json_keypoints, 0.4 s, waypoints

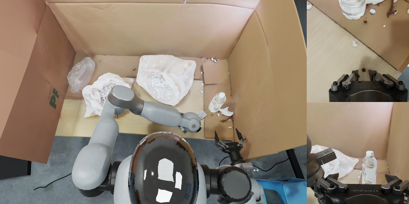R 256 -322 244, 95 15 -28, 15 -99 0, 102. L 333 -219 18, 21 -27 -94, -79 -62 0, 24. Camera -22 17 1274, 37 2 -93, 4 -100 0
{"right": {"points": [142.5, -339.7, 278.4, 246.9, -261.8, 244.5, 265.6, -382.2, 244.4]}, "left": {"points": [308.0, -186.4, 130.7, 316.3, -232.3, 18.0, 350.7, -205.2, 18.0]}}

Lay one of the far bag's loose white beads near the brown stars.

{"right": {"points": [142.5, -339.6, 278.6, 247.1, -261.9, 244.7, 265.5, -382.3, 244.6]}, "left": {"points": [330.0, -122.1, 183.9, 339.2, -170.1, 72.1, 374.4, -142.5, 72.0]}}
